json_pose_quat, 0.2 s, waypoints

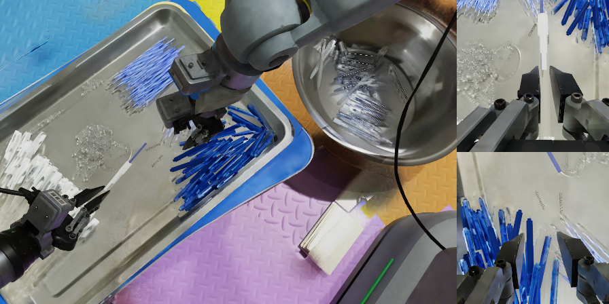R 507 24 75, 19 43 -89, 92 -38 1, 33. L 548 182 85, 0 -76 -65, -100 1 -1, 11. Camera 324 125 734, 15 -20 -97, -78 -63 1
{"right": {"position": [0.507, 0.024, 0.075], "rotation": [0.129, -0.807, -0.541, -0.201], "gripper": 0.033}, "left": {"position": [0.548, 0.182, 0.085], "rotation": [0.295, 0.637, -0.647, 0.298], "gripper": 0.011}}

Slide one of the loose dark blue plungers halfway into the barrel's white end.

{"right": {"position": [0.485, 0.011, 0.055], "rotation": [0.122, -0.825, -0.515, -0.198], "gripper": 0.034}, "left": {"position": [0.549, 0.186, 0.091], "rotation": [0.355, 0.609, -0.613, 0.358], "gripper": 0.000}}
